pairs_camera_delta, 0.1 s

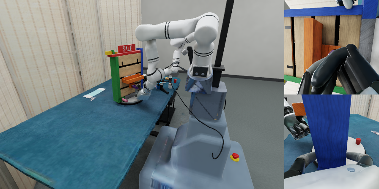R -19 -83 1187, -49 57 -66, -85 -16 50, 60, tips -4 84 135, -14 135 153, -15 87 76, -34 79 72, -51 80 66. L -40 -50 1040, -55 -54 64, -14 81 56, 11, tips 0 96 116, 21 112 147, 21 87 84, 37 78 73, 54 80 67. Camera 486, -1 -92 -40

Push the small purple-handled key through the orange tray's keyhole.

R: position x=+0 y=+0 z=-1 rotation rx=+0.0 ry=-0.1 rz=+0.0 grip=-5 thumb thumb_x=+0 thumb_y=+0 thumb_z=+0 index index_x=+0 index_y=+0 index_z=+0 | L: position x=-5 y=-4 z=+4 rotation rx=+0.4 ry=-0.3 rz=+0.4 grip=-11 thumb thumb_x=+0 thumb_y=+0 thumb_z=+1 ring ring_x=+0 ring_y=+0 ring_z=+0
